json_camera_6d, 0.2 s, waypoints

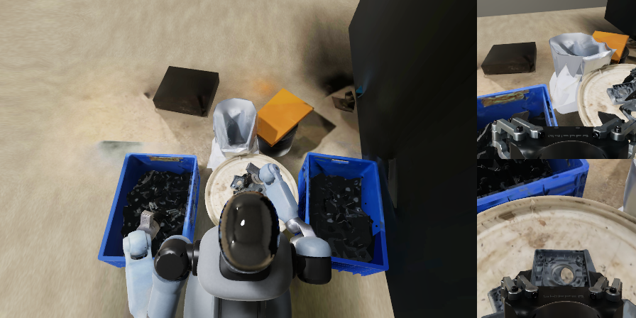R 2 140 1546, -50 24 83, 42 -77 48, 81. L -312 192 1254, 22 -42 88, 96 27 -12, 103. Camera 1471, 2 -48 -87
{"right": {"position": [0.002, 0.140, 1.546], "rotation": [-0.757, -0.587, -0.287, 0.417, -0.772, 0.479], "gripper": 0.081}, "left": {"position": [-0.312, 0.192, 1.254], "rotation": [0.187, -0.869, -0.458, 0.957, 0.267, -0.116], "gripper": 0.103}}

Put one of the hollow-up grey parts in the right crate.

{"right": {"position": [0.069, 0.109, 1.486], "rotation": [-0.718, -0.648, -0.255, 0.506, -0.737, 0.449], "gripper": 0.040}, "left": {"position": [-0.312, 0.192, 1.254], "rotation": [0.187, -0.869, -0.458, 0.957, 0.267, -0.116], "gripper": 0.103}}
